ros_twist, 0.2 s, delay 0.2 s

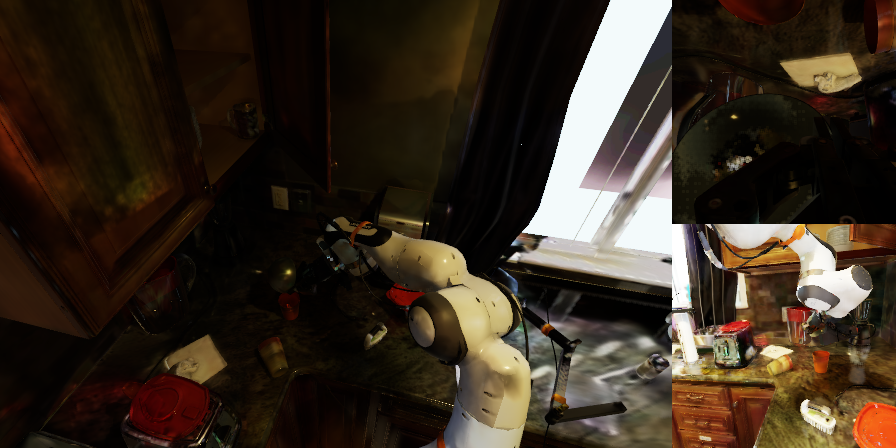R 669 113 204, 20 80 -57, -98 19 -8, 8. Camera -63 316 1062, 70 -35 -62, -45 -89 0

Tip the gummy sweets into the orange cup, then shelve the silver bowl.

twist: {linear: {x: -0.017, y: 0.009, z: 0.112}, angular: {x: -0.49, y: -0.44, z: 0.29}}
gripper: {position: 0.000}
